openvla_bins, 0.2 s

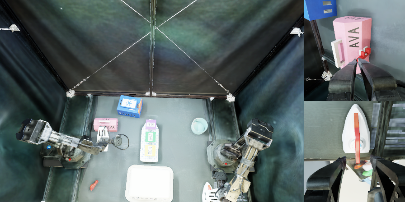R 338 522 1023, -2 43 90, 100 3 1, 39. L -291 193 1182, -2 -25 97, -3 97 25, 0. Camera 1255, 2 -43 -90

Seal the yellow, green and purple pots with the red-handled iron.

128 130 137 128 128 128 171 128 128 128 128 128 128 0
